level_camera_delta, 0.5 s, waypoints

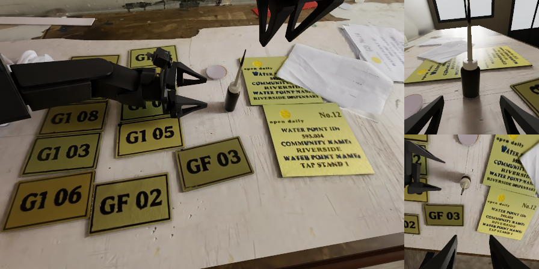R 113 152 259, -2 100 9, 96 -1 28, 40. L 3 321 305, 99 11 2, 1 8 -100, 72. Base. Camera 386, 1 86 50, 100 -1 0

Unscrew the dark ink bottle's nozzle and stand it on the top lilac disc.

R478513531497500505490 L542510505501501500485 B500500500
